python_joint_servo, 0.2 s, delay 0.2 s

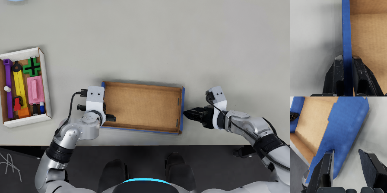R joints -42 -74 62 -2 104 32 20, 277 -125 48, 32 71 -62, 37 -70 -61, 33. L joints -19 40 -13 -18 -95 64 63, 301 153 18, 59 -3 -81, -6 -100 -1, 9. Camera 60 6 938, 28 1 -96, 3 -100 0
right.servo_j([-0.732, -1.299, 1.080, -0.031, 1.807, 0.564, 0.358])
right.gripper.move(0.033)
left.servo_j([-0.331, 0.706, -0.229, -0.317, -1.659, 1.124, 1.097])
left.gripper.move(0.009)

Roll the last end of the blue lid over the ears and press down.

right.servo_j([-0.287, -1.206, 0.659, -0.268, 1.963, 0.428, -0.046])
right.gripper.move(0.034)
left.servo_j([-0.332, 0.692, -0.238, -0.325, -1.665, 1.119, 1.124])
left.gripper.move(0.000)
